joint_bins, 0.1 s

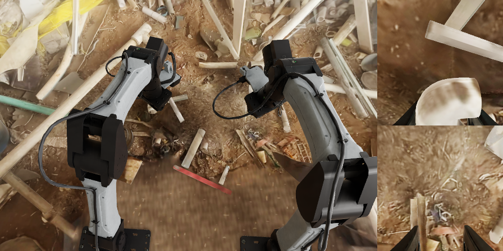R joints 8 109 96 -68 -5 -24, 388 -160 128, 14 10 -98, 54 -84 -1, 38. L joints -11 123 104 -68 -1 25, 419 149 67, 4 1 -100, -59 -81 -3, 43. Camera 49 17 801, 38 3 -93, 6 -100 -1

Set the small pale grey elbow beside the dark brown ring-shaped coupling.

128 128 128 128 128 128 101 136 127 124 130 131 137 0
